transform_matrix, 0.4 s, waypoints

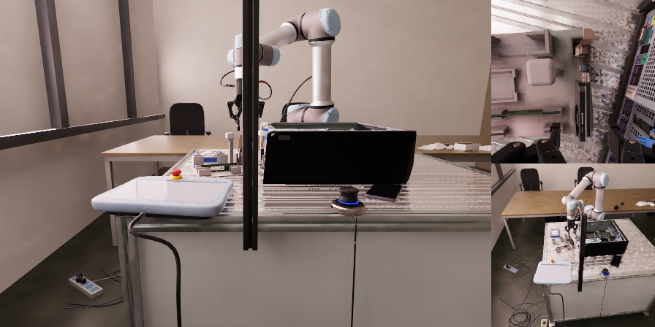R 453 -275 166, 0 0 -100, -24 97 0, 52. Camera 1559 -277 255, -98 0 -20, 0 100 0
matrix: -0.972 -0.236 0.002 0.453 -0.236 0.972 0.004 -0.275 -0.003 0.004 -1.000 0.166; gripper: 0.052

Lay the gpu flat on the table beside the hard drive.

matrix: -0.972 -0.236 0.003 0.452 -0.236 0.972 0.004 -0.274 -0.004 0.003 -1.000 0.067
